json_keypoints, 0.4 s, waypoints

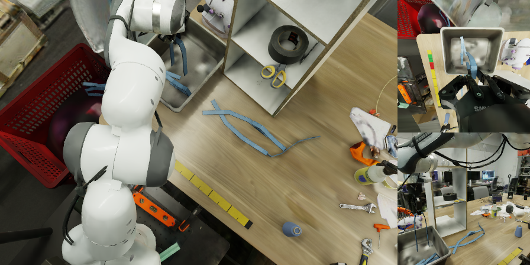R 626 331 352, 1 1 -100, 100 1 1, 19. Camera 224 -94 1320, 19 15 -97, 64 -77 1
{"arm": {"points": [624.6, 330.2, 472.4, 606.5, 330.6, 352.2, 645.6, 331.0, 352.6]}}

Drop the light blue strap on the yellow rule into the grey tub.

{"arm": {"points": [642.9, 360.3, 336.5, 632.0, 359.7, 216.6, 652.0, 359.6, 216.5]}}
